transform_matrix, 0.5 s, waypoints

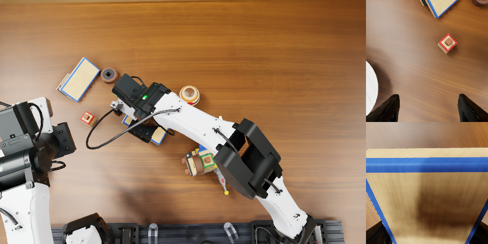R 306 133 42, 10 17 -98, 87 -49 0, 64. L 232 328 194, 48 14 -87, 28 -96 0, 53. Camera 33 30 903, 31 0 -95, -2 -100 0
right matrix: 0.478 0.873 0.096 0.306 0.856 -0.488 0.172 0.133 0.197 0.000 -0.980 0.042; gripper: 0.064
left matrix: 0.833 0.281 0.477 0.232 0.243 -0.960 0.142 0.328 0.497 -0.002 -0.868 0.194; gripper: 0.053

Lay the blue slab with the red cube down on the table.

right matrix: 0.478 0.873 0.094 0.305 0.857 -0.487 0.168 0.133 0.192 0.000 -0.981 0.041; gripper: 0.086
left matrix: 0.833 0.280 0.477 0.232 0.242 -0.960 0.141 0.328 0.497 -0.002 -0.868 0.194; gripper: 0.054
